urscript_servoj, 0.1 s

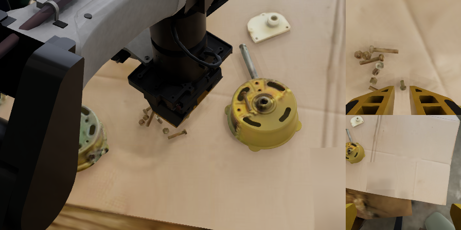R joints -13 78 97 -83 -6 -11, 278 -273 310, 46 1 -89, 0 -100 -1, 94. L joints -25 137 114 -69 1 -78, 411 31 26, -3 1 -100, 79 -61 -2, 13. Camera -5 -12 705, 51 7 -86, 4 -100 -6
servoj([-0.2211, 1.3529, 1.6993, -1.4537, -0.1074, -0.1907]) # right
rq_move(0) # right
servoj([-0.4439, 2.3893, 1.9947, -1.2023, 0.0137, -1.3641]) # left
rq_move(219) # left

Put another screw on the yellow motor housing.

servoj([-0.4475, 2.4020, 1.9968, -1.1952, 0.0139, -1.3677]) # left
rq_move(221) # left
